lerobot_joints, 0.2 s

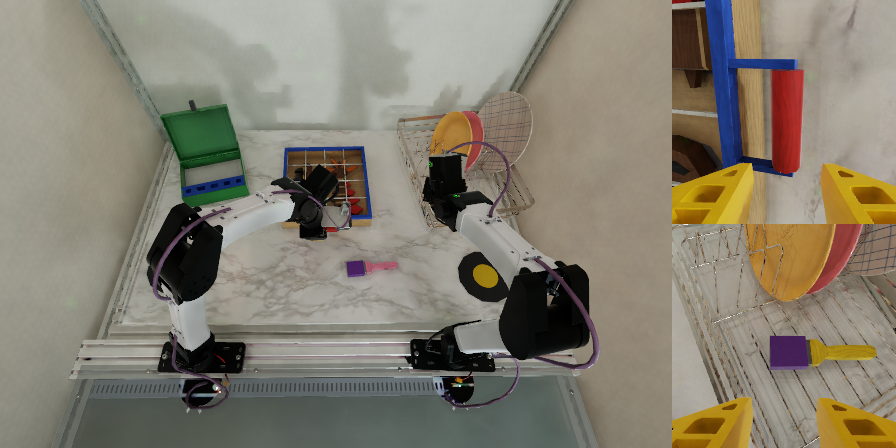R joints 13 81 56 -20 27 16, 390 -307 180, 70 -33 -63, -33 -93 12, 32. L joints -40 111 82 -42 -1 49, 329 24 81, 25 -21 -94, -97 -4 -25, 34. Camera -116 -2 854, 51 -2 -86, -1 -100 2
{"right_j1.pos": 13.1, "right_j2.pos": 81.4, "right_j3.pos": 56.3, "right_j4.pos": -20.2, "right_j5.pos": 26.9, "right_j6.pos": 15.6, "right_grip.pos": 35, "left_j1.pos": -39.6, "left_j2.pos": 110.5, "left_j3.pos": 81.7, "left_j4.pos": -42.4, "left_j5.pos": -0.5, "left_j6.pos": 49.0, "left_grip.pos": 37}

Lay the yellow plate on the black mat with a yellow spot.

{"right_j1.pos": 7.0, "right_j2.pos": 94.6, "right_j3.pos": 68.3, "right_j4.pos": -12.3, "right_j5.pos": 33.6, "right_j6.pos": 13.1, "right_grip.pos": 30, "left_j1.pos": -39.9, "left_j2.pos": 107.9, "left_j3.pos": 83.0, "left_j4.pos": -45.5, "left_j5.pos": 0.8, "left_j6.pos": 48.5, "left_grip.pos": 37}
